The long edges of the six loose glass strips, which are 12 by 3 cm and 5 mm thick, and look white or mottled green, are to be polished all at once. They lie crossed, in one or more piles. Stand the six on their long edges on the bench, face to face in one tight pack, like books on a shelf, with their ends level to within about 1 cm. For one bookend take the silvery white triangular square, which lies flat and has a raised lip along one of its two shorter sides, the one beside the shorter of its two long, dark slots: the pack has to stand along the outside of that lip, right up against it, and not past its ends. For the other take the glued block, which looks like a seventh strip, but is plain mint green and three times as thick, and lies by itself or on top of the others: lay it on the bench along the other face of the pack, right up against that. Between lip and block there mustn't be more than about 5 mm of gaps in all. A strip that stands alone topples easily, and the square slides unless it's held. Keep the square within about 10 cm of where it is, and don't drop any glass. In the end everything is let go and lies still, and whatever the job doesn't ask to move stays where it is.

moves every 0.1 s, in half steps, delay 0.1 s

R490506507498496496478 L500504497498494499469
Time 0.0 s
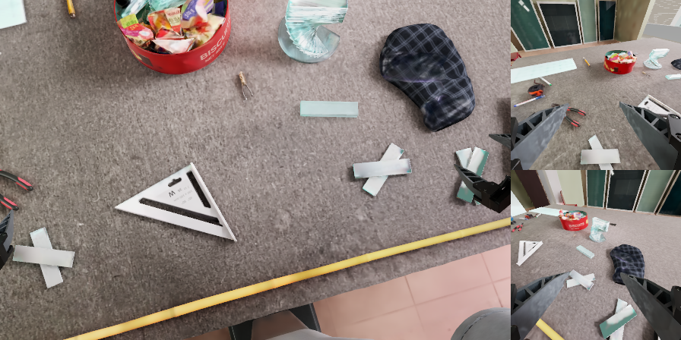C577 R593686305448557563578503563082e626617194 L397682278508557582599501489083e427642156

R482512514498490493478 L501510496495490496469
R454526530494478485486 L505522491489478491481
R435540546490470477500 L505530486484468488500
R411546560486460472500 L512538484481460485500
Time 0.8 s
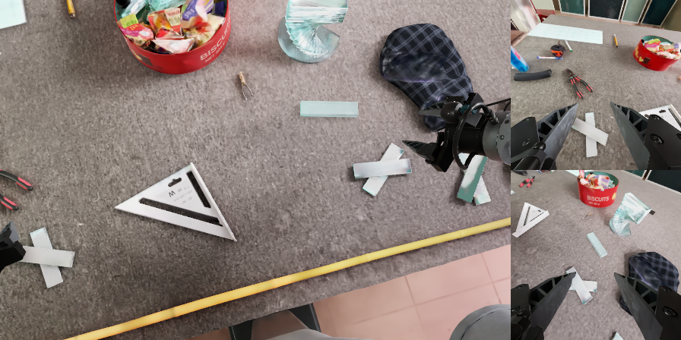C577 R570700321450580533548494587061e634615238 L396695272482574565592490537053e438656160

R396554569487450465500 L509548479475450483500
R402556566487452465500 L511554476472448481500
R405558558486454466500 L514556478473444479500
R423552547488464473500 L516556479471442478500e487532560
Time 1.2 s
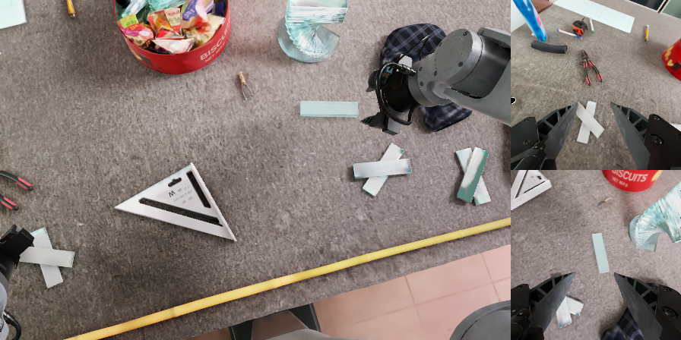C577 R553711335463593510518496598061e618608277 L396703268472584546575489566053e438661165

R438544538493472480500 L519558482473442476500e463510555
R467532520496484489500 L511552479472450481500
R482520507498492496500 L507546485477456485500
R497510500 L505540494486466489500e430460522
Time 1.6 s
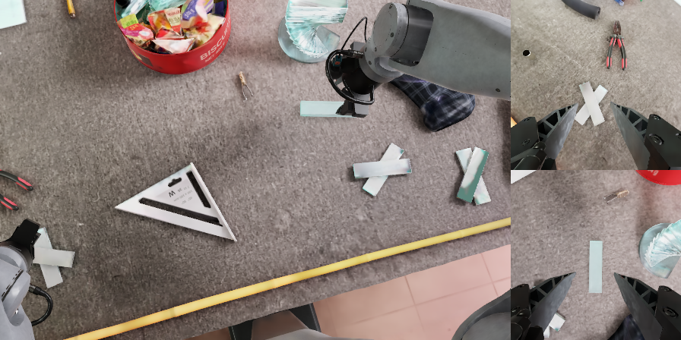C577 R543718341473596500502500600061e599609292 L399714263473594518541494591053e435665176

L494534488485478496500
L497524490491490498500
L500514497e466470502
L498506499e471472498
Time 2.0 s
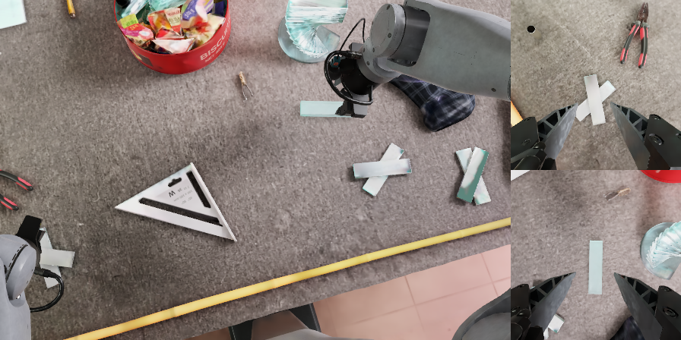C577 R543719341474597500501501600061e598610293 L400720262475596508528499596053e426660179

L493502492
L500504497
L500504497
L500502497
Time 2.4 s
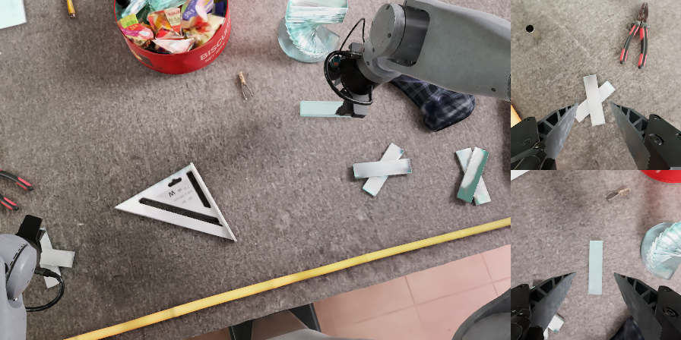C577 R543719341474597500501500600061e598610293 L399720262475596508528499596053e423657179

hold
hold
R497506500 L500506500498496499500
R497514500 L498512499
R494530501 L498524503500490500500e480482507
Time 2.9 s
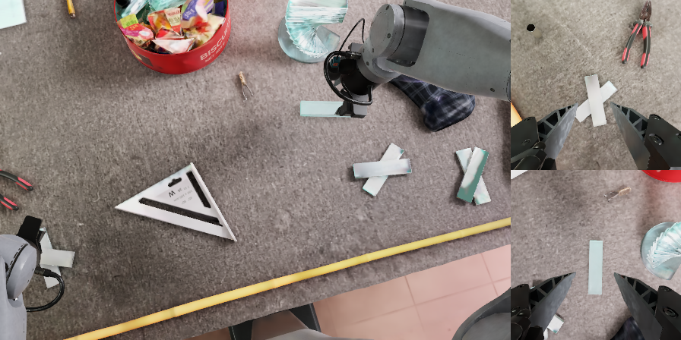C577 R542720341474597500501501600061e597610293 L399721261475597507527500596053e423657179

R493542500 L498536503500486500500e477480510
R492548497 L491540498499488502500
R495546496 L494542501500488500500
R497536498 L499534502500492500500
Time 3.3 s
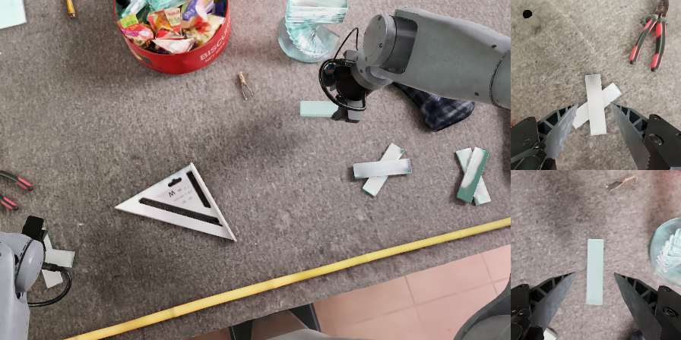C577 R541728341474597500501500600061e595615294 L398728262474596505519500598053e420655180

R498528499 L502526501e485488509
R497518500 L500514503e477478507
R500512500 L496506499
R499504502
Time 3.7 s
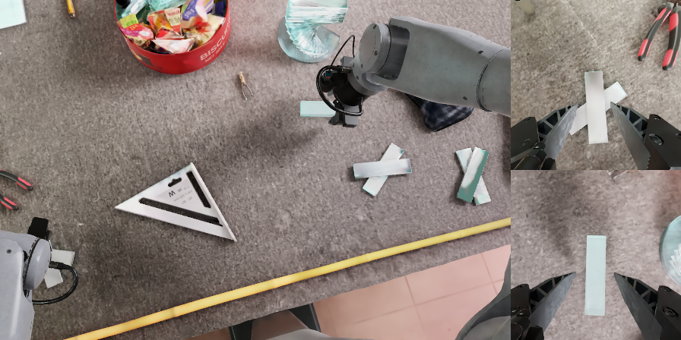C577 R541733341474597500501501600061e592618295 L398732262474596504516500599053e419654182

hold
hold
hold
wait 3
R500500500500502500460 L500502500501498498460
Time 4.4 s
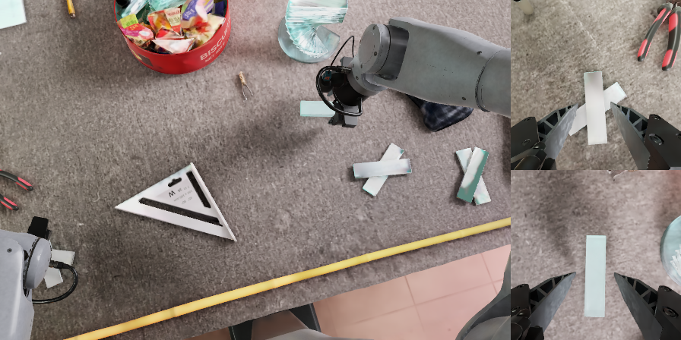C577 R541733341474597500501501600061e592618295 L398733262474596504516500599053e419654182

R500500500500502500460 L500502500501498498460
R501500498500500500460 L498500499500500500461
R501500498500500500471 L500500500500500500471e482482504
R501500498500500500472 L501502498500500500471e484482505
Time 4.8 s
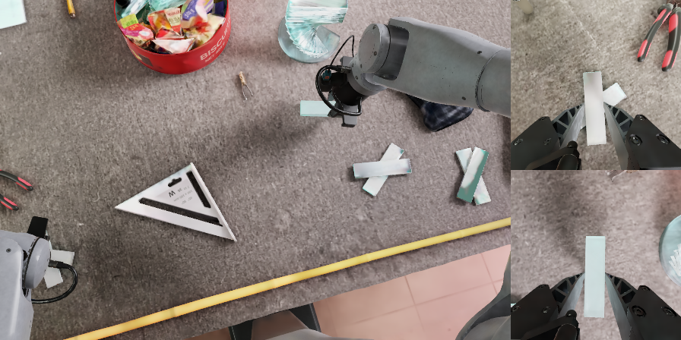C577 R541733341474596500502500600030e592618295 L398733262474597505515499599030e418654182

R500500500500500500472 L500502497497502500471
hold
hold
hold
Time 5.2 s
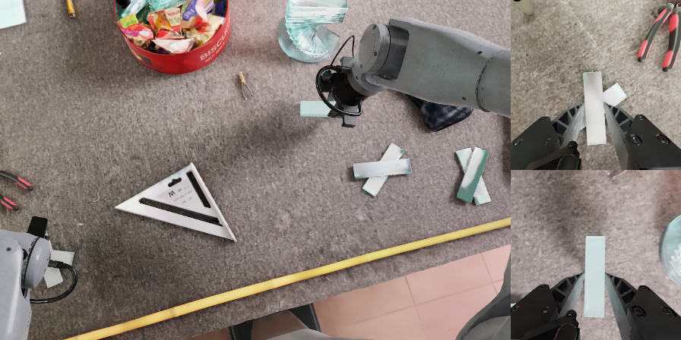C577 R541733341474596500502500600030e592618295 L398733262474596504516500599030e417652183

hold
hold
hold
hold
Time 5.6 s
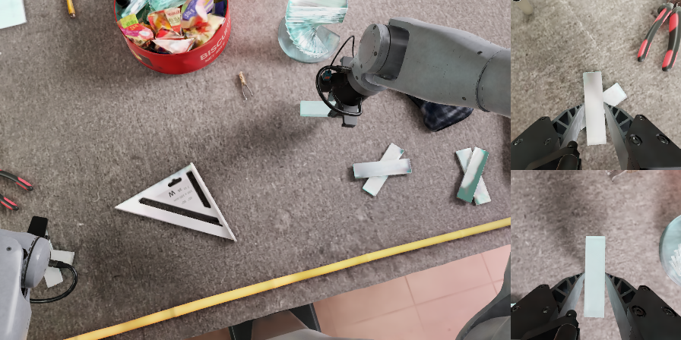C577 R541733341474596500502500600030e592618295 L398733262474597504516500599030e416652183

R500496500 L500500500
R500494500 L500498500
R498480499 L500496500500510500490
R497470498 L502494501500520500490e478468493
R483462487502508501490 L501494498500534500490e472454491
R471462475501514498490 L500494497500544503490
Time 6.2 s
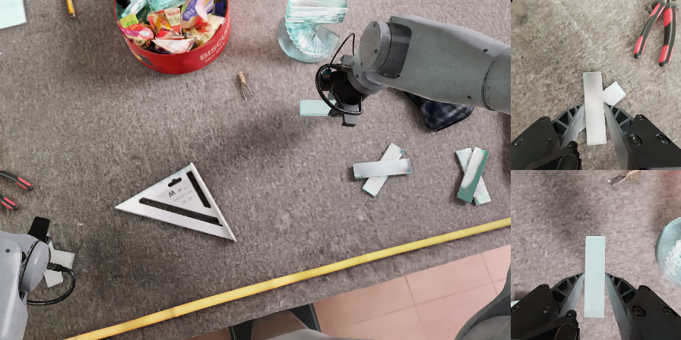C577 R540729340474597500503500600030e594616294 L398733262476597507525500597030e414648182

R444470455500526500490 L500496497500550503490
R427478444500538503490 L501496498499554502490
R416492425499544504490 L500496497499554502490
R414504419499550502490 L500496497499554502490
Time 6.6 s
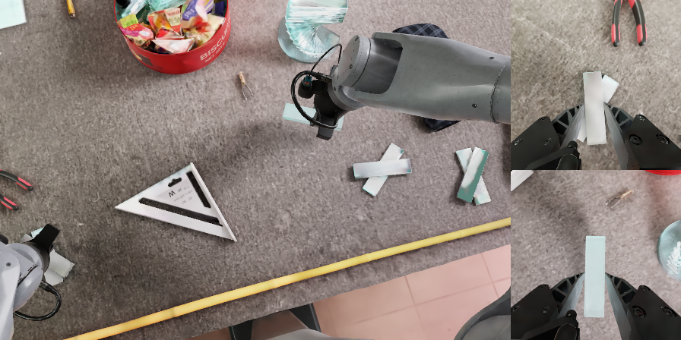C577 R529724332476597508527499596030e597616293 L399732262479597516558499581030e410639180

R410508411497550500490 L500498497499550502490
R407510408496550502490 L498498496499548502490
R403510406498550503490 L496500495499536502490
R402508407498550503490e428554515 L495502496498524503490
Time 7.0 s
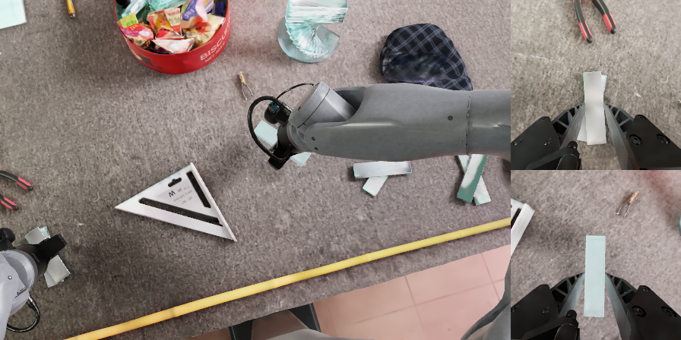C577 R513725318480597517562499578030e594626292 L400732263486596522583499556030e406631180

R409510415496542502490e419548513 L498502499499514502490
R416508425499536502490
R435510443499524502490
R453514456497512500490
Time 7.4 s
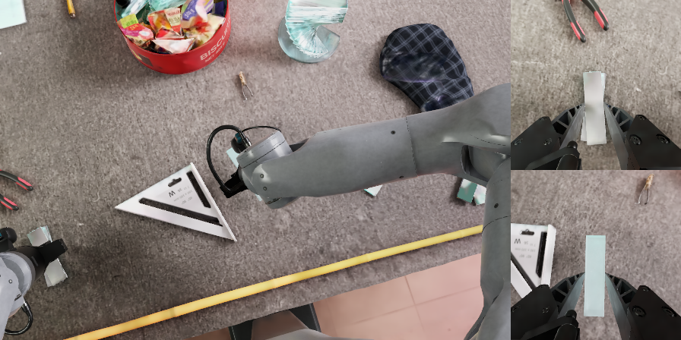C577 R498727303486597522583500556030e581636294 L400733262488597523587499549030e405629181

R475512481500506500490
R484506488
R494502495
hold
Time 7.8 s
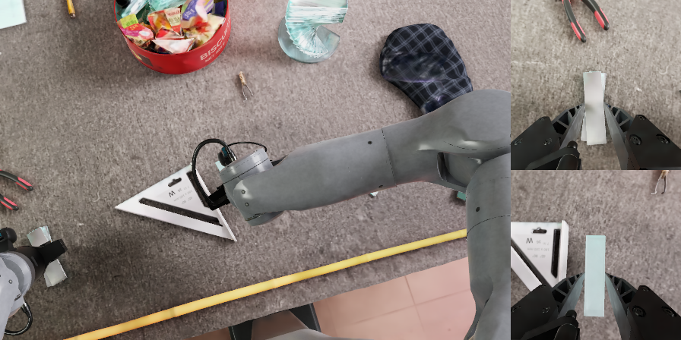C577 R493729298486597522585500552030e575639294 L400733262487597523587500549030e405629181

hold
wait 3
R503502500 L500500500500500500518
R506504499 L500500500500500500518
R508510499 L500500500500500500515
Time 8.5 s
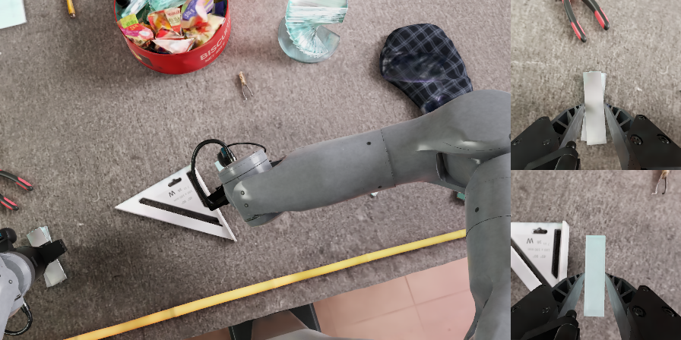C577 R493729299486597522585500552030e575640294 L400733262487597523587500549038e405629181

R511514499
R510518497 L499502502
R508516499500502500490 L499504502500498500500
R506512499 L497506500500496500500
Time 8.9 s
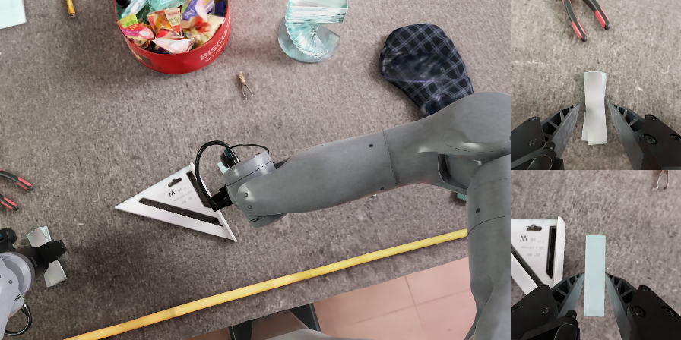C577 R494731299486596523585500552030e576640293 L399733262487597522587500549046e405629181

R504508498 L500508500500494500500
R503504500 L500506500
L502504501
hold
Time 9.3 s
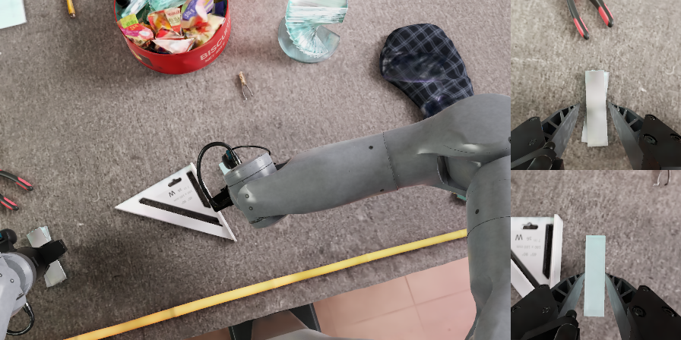C577 R494732299486596523586500552030e576641293 L399734261486597522586501551046e406631180

hold
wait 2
R500500500498500499524 L502502501501498498460
R500500500498500499524 L503502502501498498460
R500500500500500500520 L502500501500500500467
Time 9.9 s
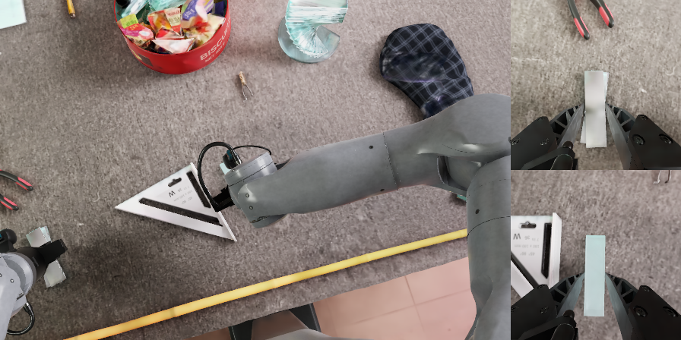C577 R495733298487597522586500551040e576641293 L399734262487597522586500552032e406631180

R498498499 L502500501500500500470
R498488499 L503502500500500500470
R498478499 L504502501500500500470
R512466504500494500500
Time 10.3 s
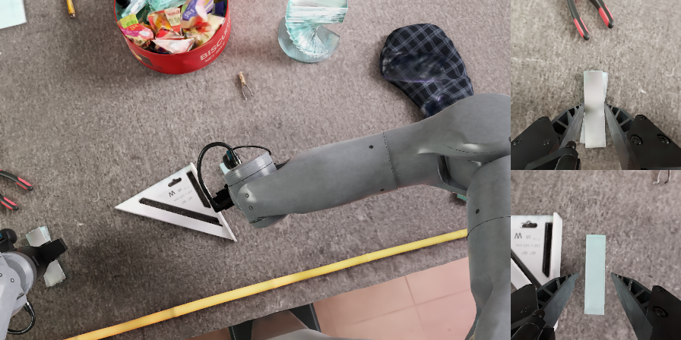C577 R495732298487597522586500551052e577640293 L399734262486597522585500552031e406632180

R528462506500488500500
R560466513502476501500
R583474516502468501500
R613484521500462497500
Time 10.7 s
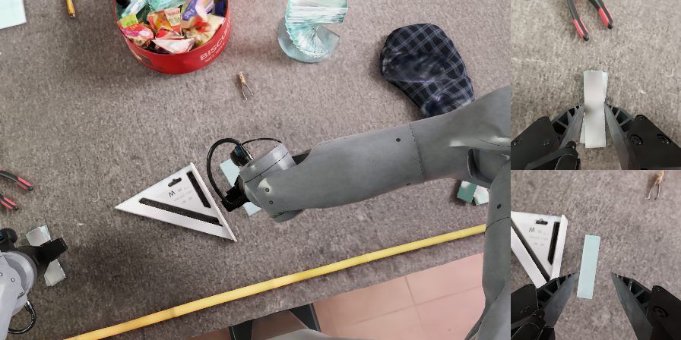C577 R501725299482596520577501563052e586634293 L399734262486596522585500552031e406632180

R623486521500456497500
R630488524501456498500
R631488523501458498500
R633488521500458497500
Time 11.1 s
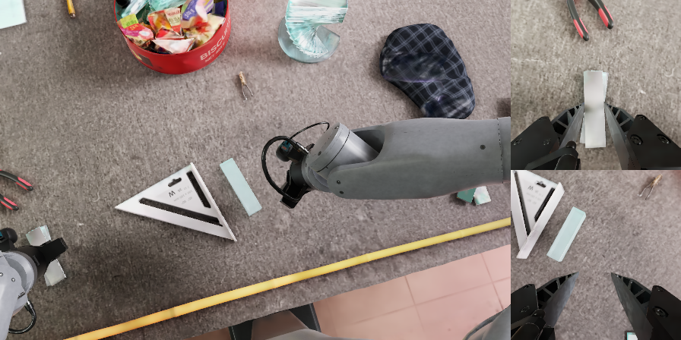C577 R523722302476596513551501586052e607623285 L399734262486596522585500552031e406632180

R630486521500458497500
R629486523501458498500
R626486526501458498500
R620488524501462498500
